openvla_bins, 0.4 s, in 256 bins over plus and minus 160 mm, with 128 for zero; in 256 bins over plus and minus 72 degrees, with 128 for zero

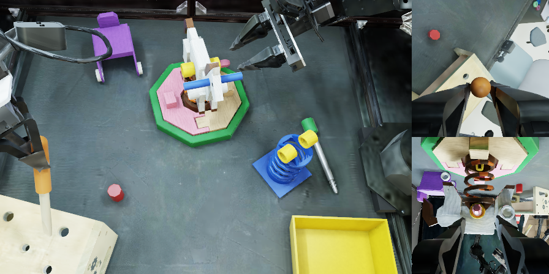R 65 -159 684, -87 39 31, 27 89 -37, 40. L -215 27 446, 36 69 62, 54 39 -74, 19. Camera 699, 5 -44 -90

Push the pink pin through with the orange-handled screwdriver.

128 128 128 128 128 128 174 126 139 118 143 146 145 0
